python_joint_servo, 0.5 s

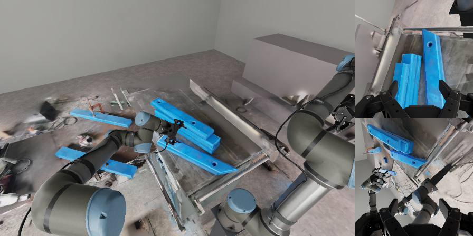R joints -170 -113 -42 -157 112 -43, 45 -804 469, 27 66 -70, -62 -44 -65, 88. L joints -125 -117 -85 -39 53 111, 436 -298 264, -6 -72 -69, -41 65 -64, 88. Camera -154 29 993, 67 -33 -66, -44 -90 0
right.servo_j([-2.963, -1.975, -0.741, -2.744, 1.956, -0.752])
right.gripper.move(0.088)
left.servo_j([-2.188, -2.038, -1.483, -0.675, 0.921, 1.938])
left.gripper.move(0.088)

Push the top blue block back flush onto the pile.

right.servo_j([-2.483, -2.109, -0.739, -2.378, 1.837, -0.594])
left.gripper.move(0.087)
